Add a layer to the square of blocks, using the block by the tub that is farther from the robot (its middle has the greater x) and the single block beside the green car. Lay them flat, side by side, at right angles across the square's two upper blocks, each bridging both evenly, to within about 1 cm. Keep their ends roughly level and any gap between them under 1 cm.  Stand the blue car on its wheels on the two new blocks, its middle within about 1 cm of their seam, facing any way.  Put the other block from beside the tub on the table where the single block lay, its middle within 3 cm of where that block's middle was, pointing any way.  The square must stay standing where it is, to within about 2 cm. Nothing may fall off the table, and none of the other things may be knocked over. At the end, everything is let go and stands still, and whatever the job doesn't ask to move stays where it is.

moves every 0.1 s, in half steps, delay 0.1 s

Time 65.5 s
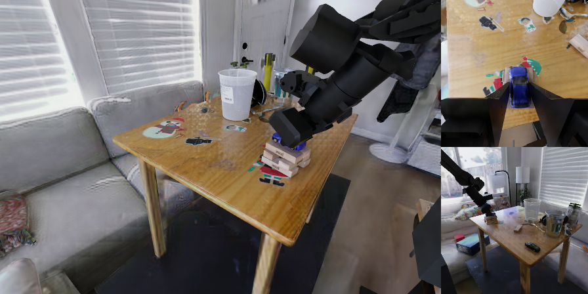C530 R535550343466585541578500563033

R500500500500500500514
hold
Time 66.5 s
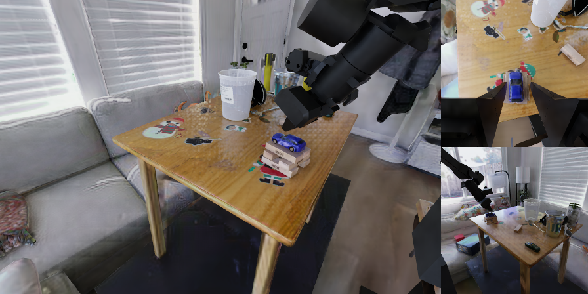C530 R536540346464585539574501567038

R505486507500492500500
hold
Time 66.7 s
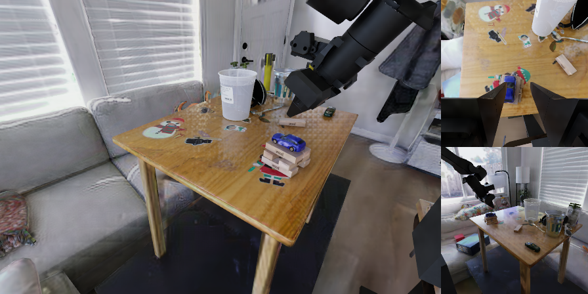C530 R537536348461585536569500572039

hold
hold
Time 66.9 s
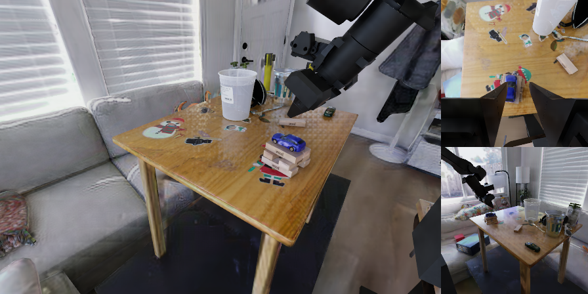C530 R537536348461585536569501572037

hold
R500502504
R501506515501496497500
R503514526500490494500
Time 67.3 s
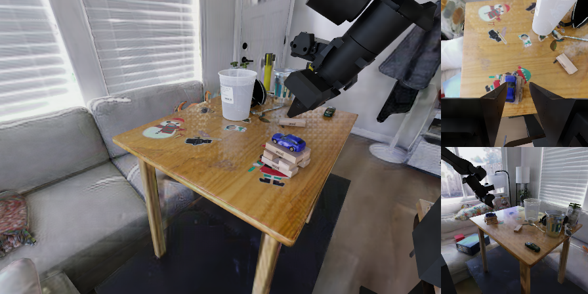C530 R537536349462585536569500572037

R507520540499486492500
R513526551497482491500
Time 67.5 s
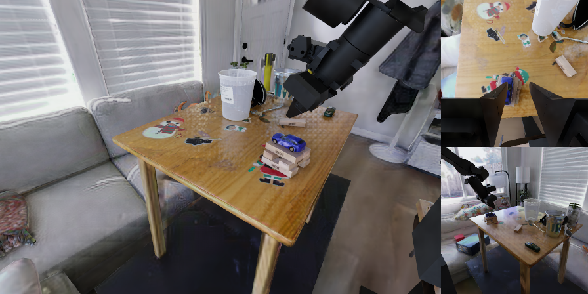C530 R538538351462586535566499575037

R515528558497478491500
R519532568497476491500
